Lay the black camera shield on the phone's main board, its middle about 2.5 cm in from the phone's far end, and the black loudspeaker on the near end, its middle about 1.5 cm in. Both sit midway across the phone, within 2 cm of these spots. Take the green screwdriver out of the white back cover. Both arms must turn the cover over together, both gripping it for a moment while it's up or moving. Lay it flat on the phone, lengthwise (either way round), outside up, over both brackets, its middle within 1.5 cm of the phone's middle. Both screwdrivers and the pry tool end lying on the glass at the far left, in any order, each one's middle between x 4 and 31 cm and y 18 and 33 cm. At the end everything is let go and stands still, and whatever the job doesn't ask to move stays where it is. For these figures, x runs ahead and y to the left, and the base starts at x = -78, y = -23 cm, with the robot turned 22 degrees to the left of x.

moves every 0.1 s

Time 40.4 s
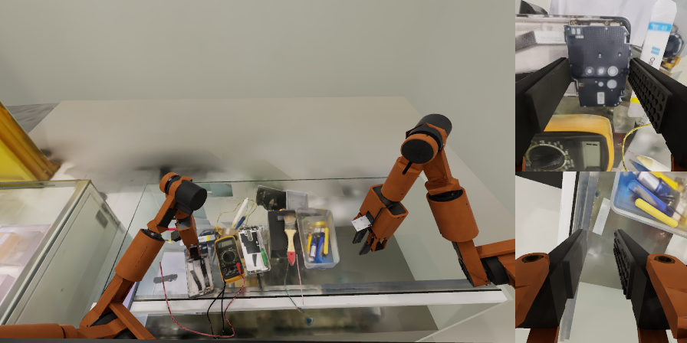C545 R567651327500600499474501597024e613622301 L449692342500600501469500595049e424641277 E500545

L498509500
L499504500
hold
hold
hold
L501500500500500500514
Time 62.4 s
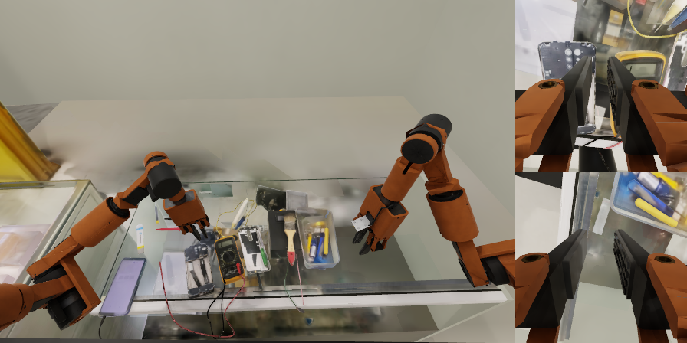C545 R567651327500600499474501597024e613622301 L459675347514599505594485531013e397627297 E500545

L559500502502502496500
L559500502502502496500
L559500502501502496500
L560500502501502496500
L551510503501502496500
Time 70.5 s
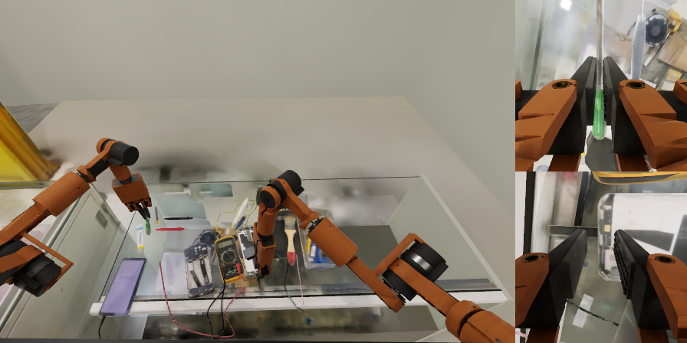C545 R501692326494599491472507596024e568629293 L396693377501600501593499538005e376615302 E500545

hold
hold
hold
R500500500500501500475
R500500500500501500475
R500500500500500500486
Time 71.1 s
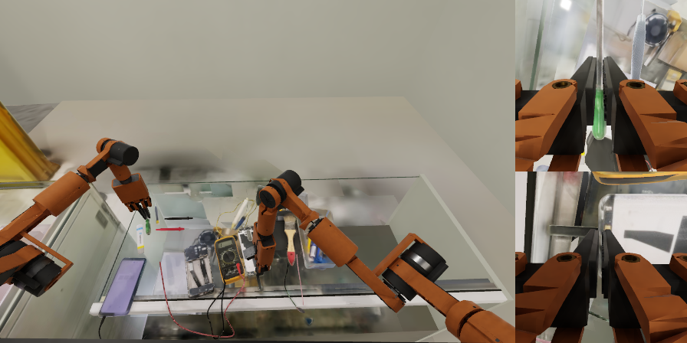C545 R501692326494599491472507596003e568629293 L396693377501600501593499538005e376615302 E500545

hold
hold
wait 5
R500492500 L500501500500500500514
R500483500 L500501500500500500511
R498474504504500501498 L500492500500500500509
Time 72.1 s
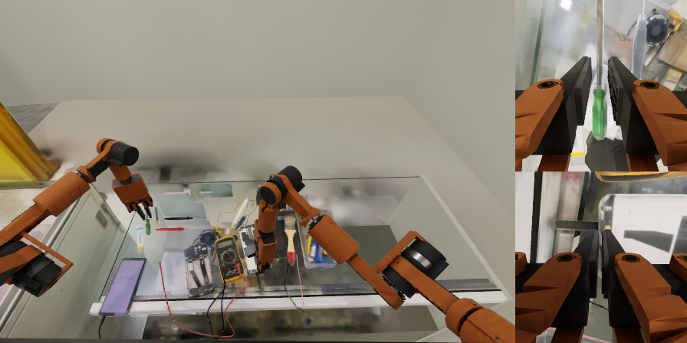C545 R502687326494600492472506596003e569628294 L396693376501600501593499538014e376615302 E500545

R496468509509500502498 L500484500
R491475518517500504498 L503469499499496500500
R487485525524500505498 L506456498499492499500
R487491526526500505498 L518464496499477497514
R487492526527500505498 L527477492498462496514
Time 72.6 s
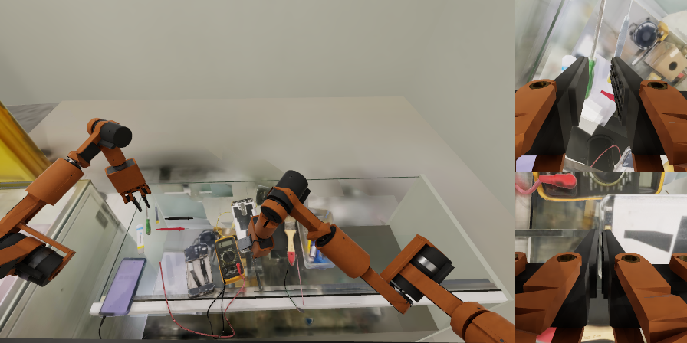C545 R495676338486594530474467591003e573631292 L401676375503600499578498563023e378613304 E500545

R488492526527500506498 L532486490498460495510
R488493525526500506498 L533493490498460495500
R487493525526500505498 L534494489497461492500
R487492525526500505498 L536493489496461489500e537523489
R490494520522500504498e505519473 L538492489495462485500e539524486
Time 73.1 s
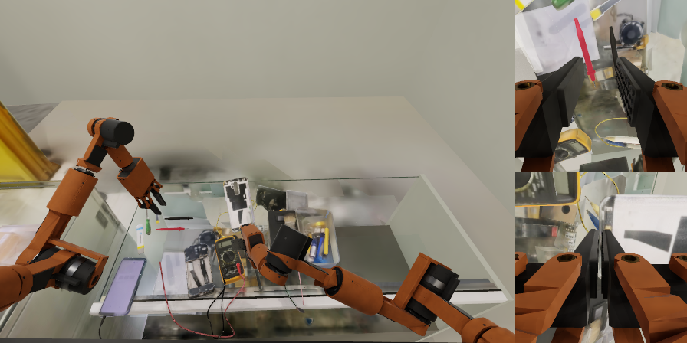C545 R488671352477566571480425563002e580638284 L420671369520598501509497600028e394623299 E500545

R492496515517500503498e501520468 L541491488495463482500
R495498507508500502498 L542490488496466478500
L543489488497468474500
Re496507485 L544488488497470470500
Re494509481 L544487489498473467500
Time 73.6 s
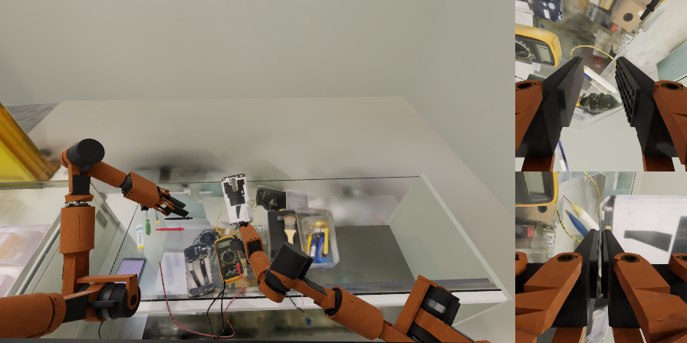C545 R487670355475557578482418554002e580644275 L440665364555582516454513588028e412635287 E500545

R500502499 L544487489499476465500
L543486489501477464500e540523442
L541486490501478465500e538519436
Re494507483 L539487489501479466500
Re494507483 L528491491501485475500
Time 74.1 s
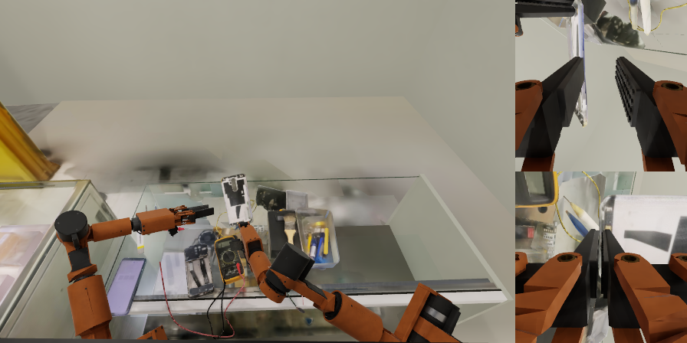C545 R486671354475558578482418555002e578645271 L464656359581530550442552563028e438644256 E500545

R500501499 L518495494500491485500e504509459
L508499497500496493500e494507477
L501502498
hold
hold
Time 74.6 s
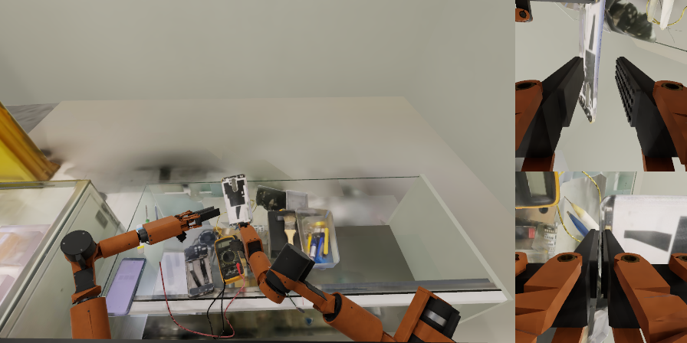C545 R486671354475558578482418555002e578646270 L468655357581522555444558560028e439646246 E500545

hold
L507501504501501501500
L513501508503502502500
L517502511503502501495e485506499
L519504512502502500495e481508498
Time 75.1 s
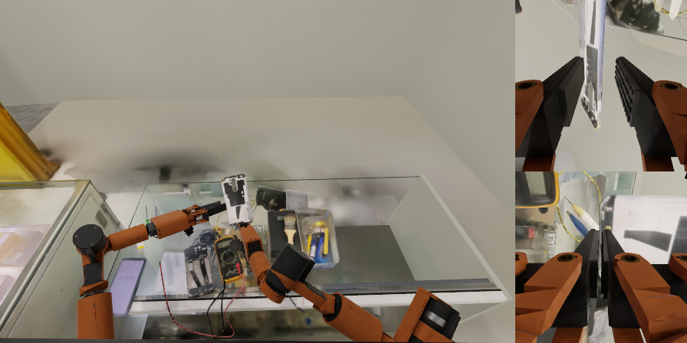C545 R486671354475558578482418555002e578646270 L473654362581521554444554563025e437647247 E500545

L516506509
L514504508
L508502505500500500476e491504498
L502501501500500500476e487505496
L499502499500500501488
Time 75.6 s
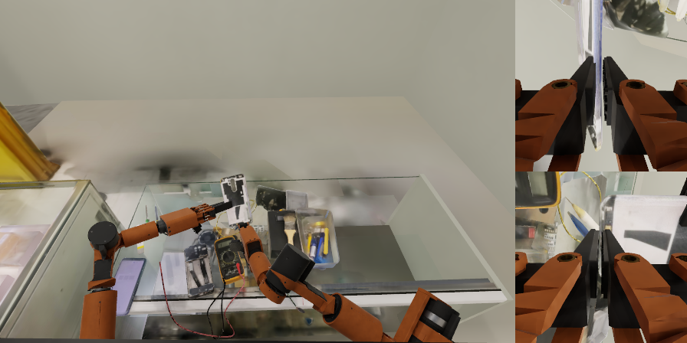C545 R486671354475558578481418555002e578646270 L477656365582521554445554564005e433648247 E500545

L500501500500500500495
L500501500500500500495
L500501500500500500495
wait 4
R500502502504500501498 L500500500504500501495
R499504504508500502498 L500500500508500503495
R498506506514500504498 L500501499513500504495e476509485
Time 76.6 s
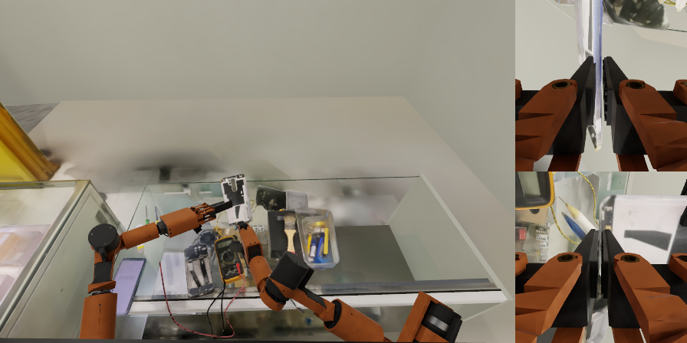C545 R486671355474552581483415550002e579647268 L477655365581519555443548567005e433649246 E500545

R498507508518500505498e507514465 L500500500518500505495e467511482
R498507508519500505498e500513459 L499503499518500505495
R498507509519500505498 L499502499518500505495
R498505504510499502520 L500501499509500502495e483504494
R499501500502499499520e497502493 Le485503498
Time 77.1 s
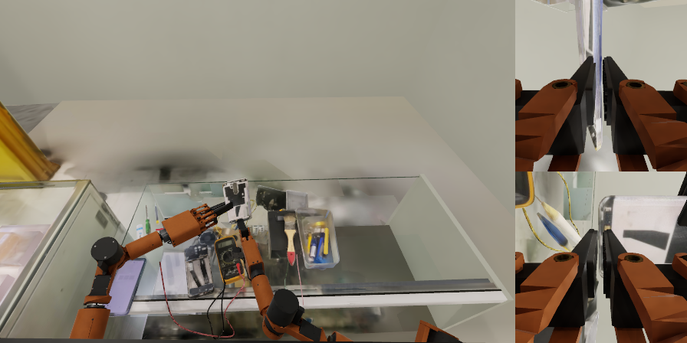C545 R485674360471523593492403522011e581652254 L478656364580509559441522577005e421652239 E500545

R500500500500500500517e496501493
R500501500500500500505
hold
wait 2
R501499494
R503498488
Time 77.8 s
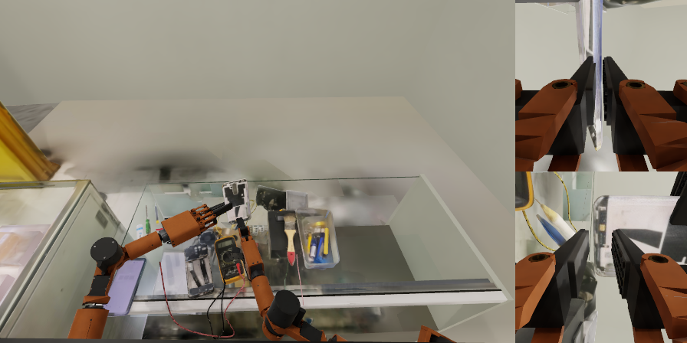C545 R485673358471523593492403522020e581652251 L477656364580509559440521577005e418652238 E500545

R508496478e503506469 L496500496505503504495e475503500
R511494470e505507459 L493501492510505507495e463503500
R520497467494501499500 L487504486517508512495
R528498469489501497500 L484504481523511516495
R532500474486500497500 L483503481524512517495
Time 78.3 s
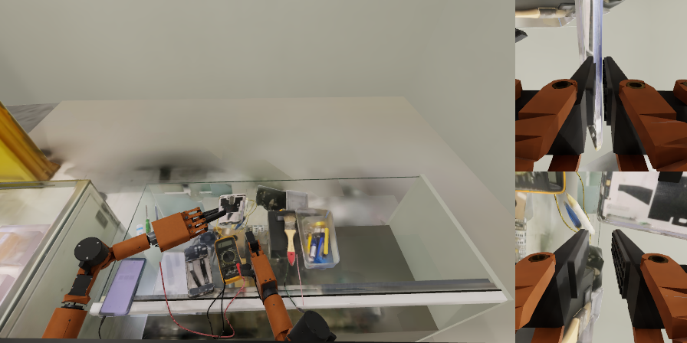C545 R495670343472533590488406531020e587654237 L472656357586510550452483586005e402653238 E500545

R534501478485500496500 L483503481523512517495
R526501485489501497500e510501492 L482504480523512517495
R515501491494501499500e503500493 L482504480524512517495
R506501495497500500500 L483503481524512516495
R502501499 L483503481524512517495
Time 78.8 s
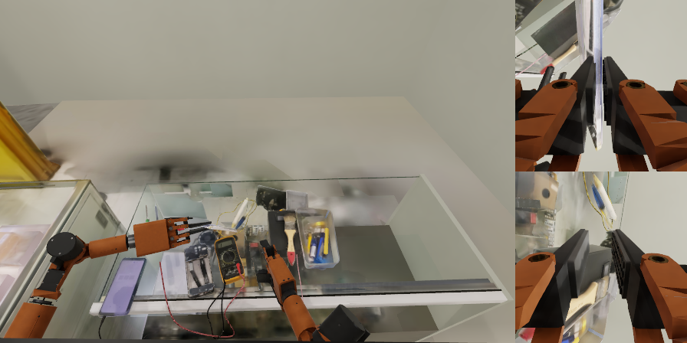C545 R504670337474547584485412544020e592655234 L463659346591520536485434573005e386650239 E500545

L482504480524512517495
L482504480523512517495
L482504480523512517495
L482504481524512517495
L483509481523511517495
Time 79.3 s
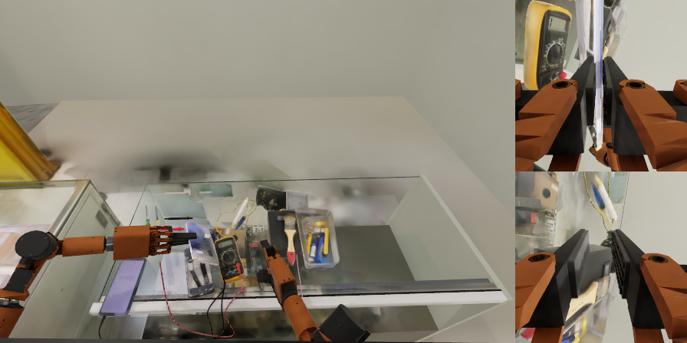C545 R504670337474547584485412544020e593655234 L454661336589535528525409533005e374647237 E500545

Re496500495 L483513481523511516495
Re496500495 L489522487515507510495
L494531494506503505495e506503490
L497527498502501502495
L500520499
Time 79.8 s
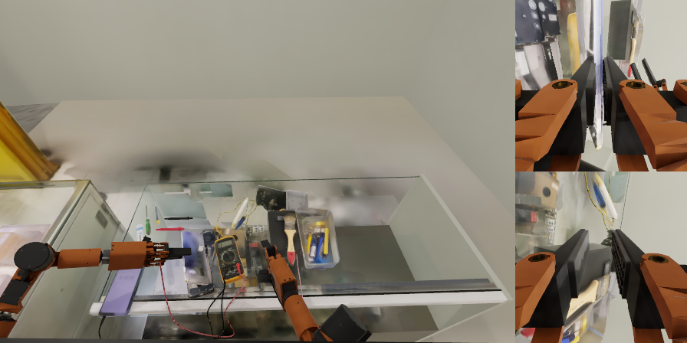C545 R505670337474547584485412544020e592655233 L449672331587542527540409512005e372646232 E500545

L501510500
L500502500
hold
hold
L501503499500500500508
L502506497
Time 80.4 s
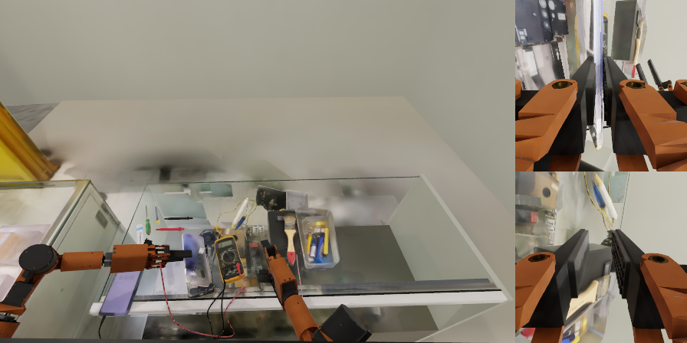C545 R505670337474547584485412545020e592655233 L449675330587542528540409512005e373647231 E500545

L503508496
L503508496
L502508496500499500500
L502507496
L500506497
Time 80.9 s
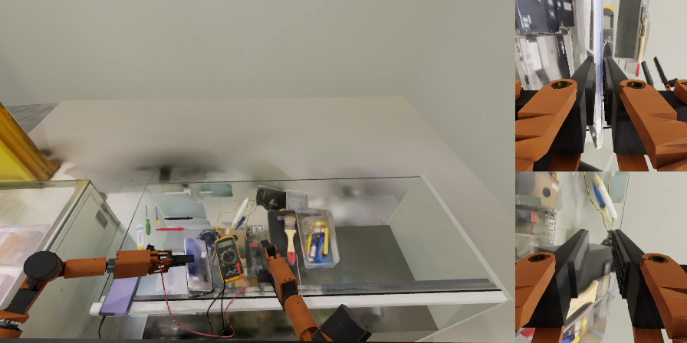C545 R505670337474547584485412544020e592655233 L451678329586542528540409512005e374647228 E500545

L498505498
L496506499
L494507499
L494509498
L494510498
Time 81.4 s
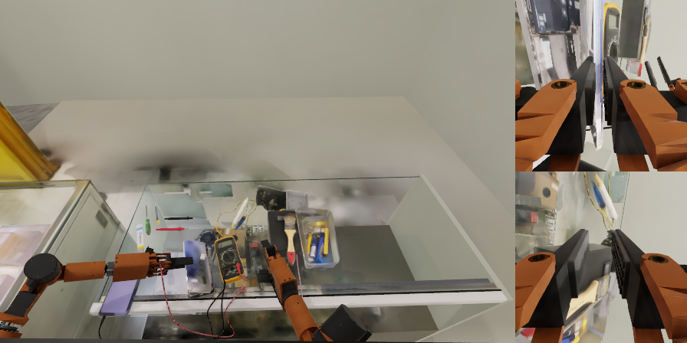C545 R505670337474547584485412544020e592655233 L449681328587540529538409512006e374647227 E500545

L495511499
L495511499
L496510498500500501508
L497509498
L498506499
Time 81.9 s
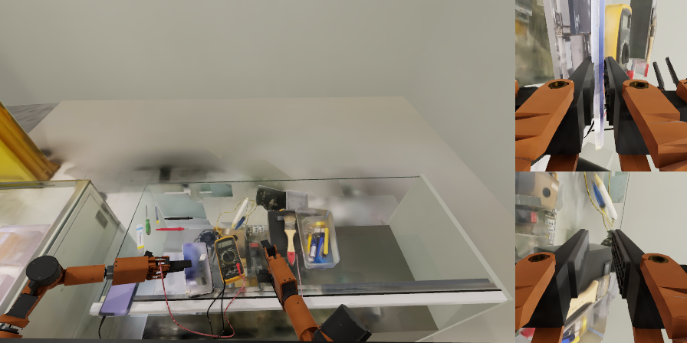C545 R505670337474547584485412544020e592655233 L448685328587541529539409513007e374647227 E500545

L499503500
L499502500
L499502500
L499502500
L499502499
L499502499
L499502500
L499503499501500501514
L499504499501500501511
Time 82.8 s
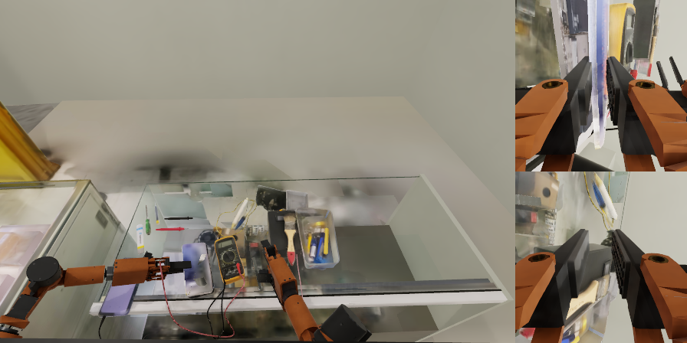C545 R505670337474547584485412544020e592655233 L447686327586542529540409512015e374647226 E500545

L499503499500500500507
L500501500
L496500499499500504500
L493501498498500509500
L490501497497500513500
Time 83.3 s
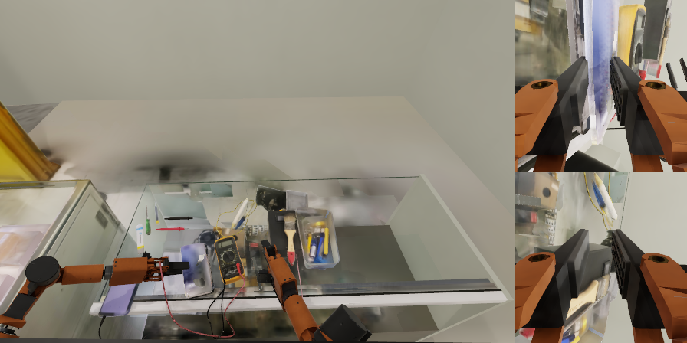C545 R505670337474547584485412544020e592655233 L445688326582550528548414516018e372646227 E500545

L488502497496500514500
L487494501498501511511
L486486504499501507511
L483475508500500503508
L481466512
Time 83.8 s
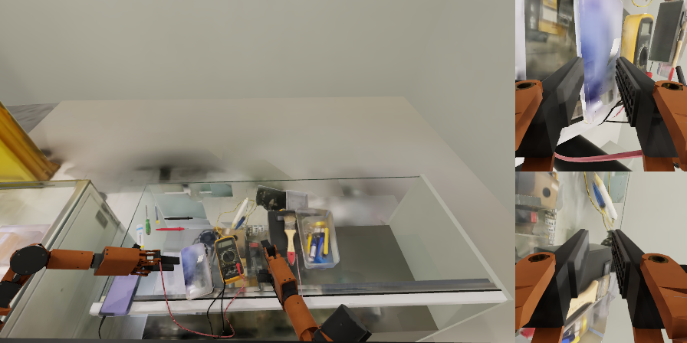C545 R505670337474547584485412544020e592655233 L437680327574562525559422519028e366644232 E500545

L485473510
L490482507
L495492503
L499498501e504502502
Le505503501
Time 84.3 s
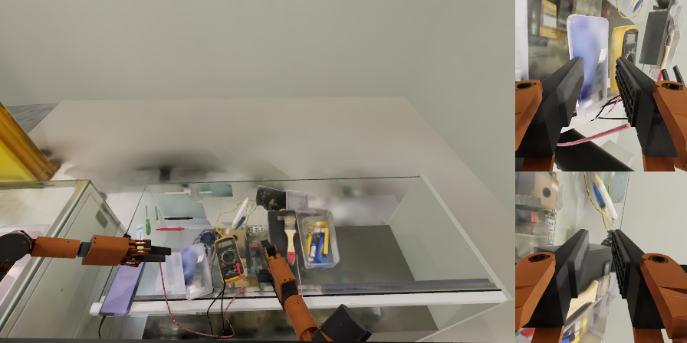C545 R505670337474547584485412544020e592655233 L433673330574563525560422519028e362641236 E500545

hold
hold
hold
hold
hold
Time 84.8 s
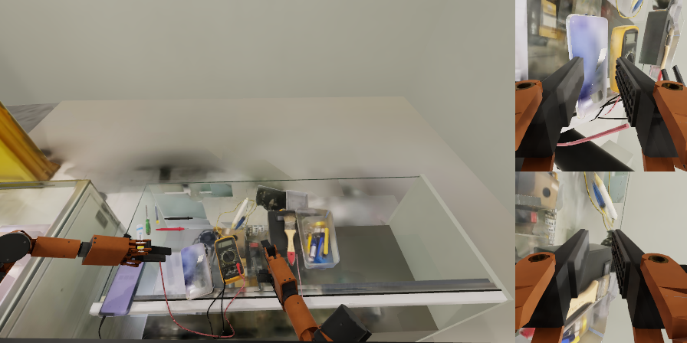C545 R505670337474547584485412544020e592655233 L433673330574562525560422519028e362642236 E500545

hold
hold
hold
hold
hold
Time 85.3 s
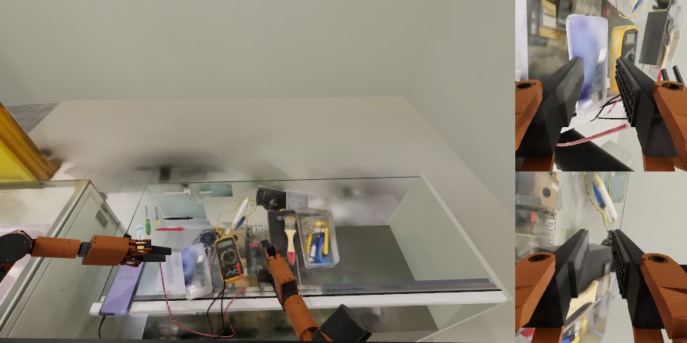C545 R505670337474547584485412544020e592655233 L433673330574562525560422519028e362642236 E500545

hold
hold
hold
hold
hold
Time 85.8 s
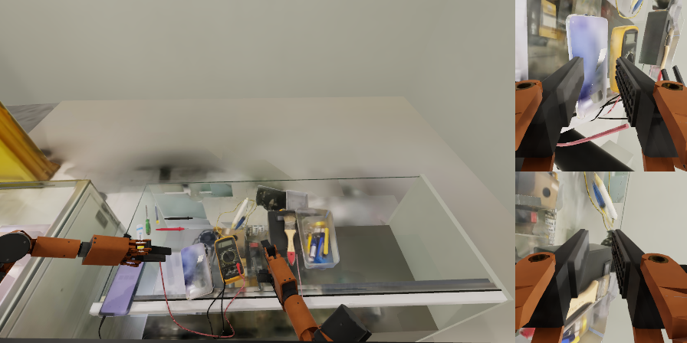C545 R505670337474547584485412544020e592655233 L433673330574562525560422519028e362642236 E500545

done
